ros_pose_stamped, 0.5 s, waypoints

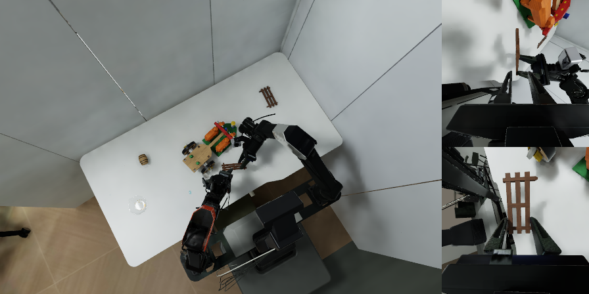R 283 -40 82, -34 72 -61, 68 -26 -68, 42. L 262 20 116, 41 -66 -62, 62 -30 73, 30. Camera 119 148 1462, 20 -10 -98, -46 -89 0
right_pose: {position: {x: 0.2826, y: -0.0404, z: 0.0820}, orientation: {x: -0.793, y: -0.419, z: -0.019, w: 0.442}}
right_gripper: {position: 0.0416}
left_pose: {position: {x: 0.2621, y: 0.0201, z: 0.1159}, orientation: {x: 0.805, y: 0.405, z: 0.040, w: 0.433}}
left_gripper: {position: 0.0296}

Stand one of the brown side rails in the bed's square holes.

right_pose: {position: {x: 0.2838, y: -0.0408, z: 0.0843}, orientation: {x: -0.792, y: -0.419, z: -0.023, w: 0.442}}
right_gripper: {position: 0.0000}
left_pose: {position: {x: 0.2741, y: 0.0016, z: 0.0884}, orientation: {x: 0.800, y: 0.405, z: 0.038, w: 0.442}}
left_gripper: {position: 0.0292}
